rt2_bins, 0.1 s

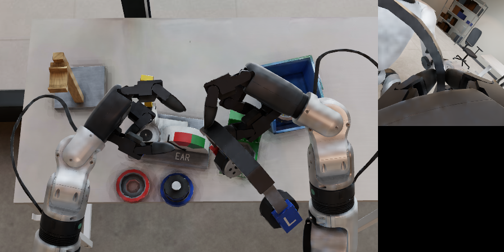R 279 -33 349, -61 77 -18, 61 59 53, 9, tips -23 79 126, -23 96 123, -56 47 56. L 307 18 283, -30 -95 -6, 89 -30 34, 47, tips 13 50 126, 12 104 132, 44 34 51. Camera 39 1 1029, 34 -1 -94, -3 -100 0

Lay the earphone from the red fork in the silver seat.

0 125 127 130 139 121 135 255 128 128 128 128 128 128 128 128 128 126 123 127 133 133 116 106 128 128 128 128 128 128 128 128 128
